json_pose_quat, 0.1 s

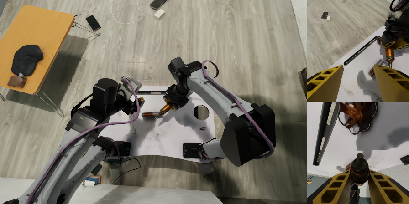R 211 -63 83, -26 25 -93, -74 -67 3, 29. L 232 98 165, 55 -45 -71, -62 -78 2, 65. Camera 55 5 717, 26 2 -97, 3 -100 -2
{"right": {"position": [0.211, -0.063, 0.083], "rotation": [0.063, -0.897, 0.402, 0.176], "gripper": 0.029}, "left": {"position": [0.232, 0.098, 0.165], "rotation": [0.135, 0.873, -0.302, 0.359], "gripper": 0.065}}

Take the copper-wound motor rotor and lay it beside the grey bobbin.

{"right": {"position": [0.188, -0.081, 0.070], "rotation": [0.080, -0.893, 0.401, 0.189], "gripper": 0.000}, "left": {"position": [0.238, 0.118, 0.163], "rotation": [0.103, 0.899, -0.284, 0.316], "gripper": 0.066}}
